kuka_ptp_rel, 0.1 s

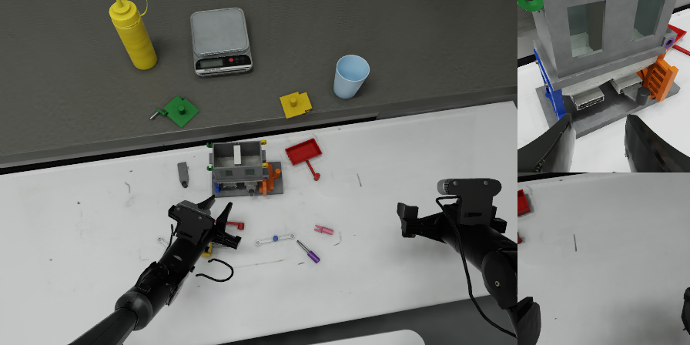R joints -8 62 -48 0 42 0, 287 -335 199, 60 -8 -80, -14 -99 0, 98. L joints -32 105 -43 8 -32 -7, 387 55 86, 73 -49 -47, -56 -83 0, 33. Camera 161 1 794, 38 -5 -92, -14 -99 0

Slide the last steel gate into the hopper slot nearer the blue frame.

R: GRIP(99.1)
L: PTP_REL {A1 -0.83, A2 0.07, A3 0.23, A4 -6.85, A5 -0.27, A6 3.79}
L: GRIP(38.8)
